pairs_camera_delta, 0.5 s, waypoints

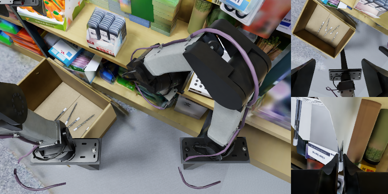R 166 -115 703, 73 -27 62, -63 -62 47, 8. L -285 -205 517, 1 -8 100, 100 0 -1, 87. Camera 1154, 1 -39 -92

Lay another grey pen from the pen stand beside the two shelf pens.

R: position x=-7 y=-17 z=-41 rotation rx=+0.4 ry=-0.9 rz=+1.0 grip=-8 | L: position x=+0 y=+0 z=+0
